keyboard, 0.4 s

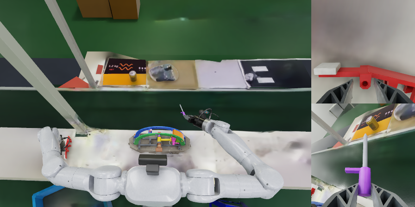R 164 1036 556, -68 42 61, 70 63 34, 13. L -673 1269 421, -4 100 -4, -27 3 96, 24. Camera 1317, -2 85 53, 100 2 0

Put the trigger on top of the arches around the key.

R> x13 L> f5 l1 x24
